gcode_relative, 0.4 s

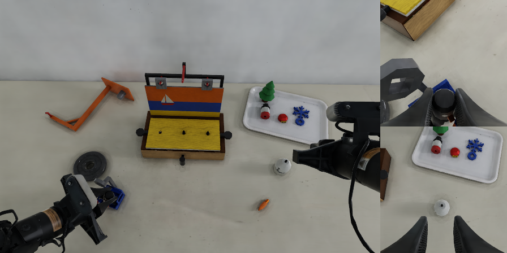R 326 -266 235, 64 0 -77, 1 -100 0, 25. L 279 188 58, 62 -47 -62, -74 -61 -28, 22. Camera 91 -20 628, 58 2 -81, 4 -100 0

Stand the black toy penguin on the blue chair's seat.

T1 G91 G1 X0.0 Y0.0 Z0.0 A0.0 B0.0 C0.0 S25.1
T2 G91 G1 X0.4 Y1.6 Z-3.2 A-4.3 B1.5 C-0.5 S16.6
